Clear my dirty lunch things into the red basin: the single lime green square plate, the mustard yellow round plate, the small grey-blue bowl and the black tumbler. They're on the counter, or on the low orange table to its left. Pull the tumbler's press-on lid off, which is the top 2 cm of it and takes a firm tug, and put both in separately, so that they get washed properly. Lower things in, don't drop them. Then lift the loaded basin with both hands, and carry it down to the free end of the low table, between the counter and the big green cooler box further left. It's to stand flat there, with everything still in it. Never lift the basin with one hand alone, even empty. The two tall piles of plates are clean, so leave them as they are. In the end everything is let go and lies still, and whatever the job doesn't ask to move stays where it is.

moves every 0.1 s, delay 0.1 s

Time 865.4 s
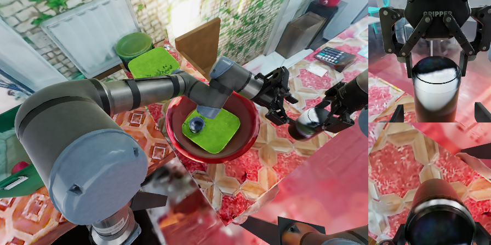C561 R596623312492600503463500407082 L585622316584542466462500407087

L520509492
L520509492
L520509492
L520510492
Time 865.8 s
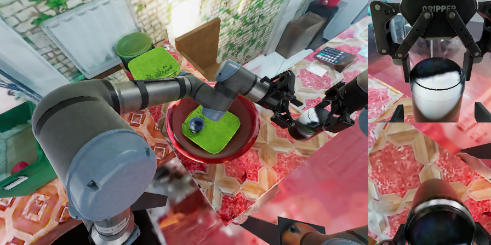C561 R596623312492600503463500407082 L590624314584542466462500407087

L520510492
L520510492
L520510492
L520510492
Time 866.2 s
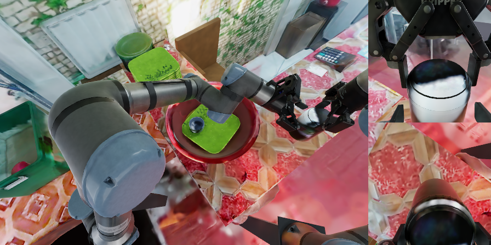C561 R596623312492600503463500407082 L595627312584542466462500407087

L520510492
L520510492
L515508494
L511506496
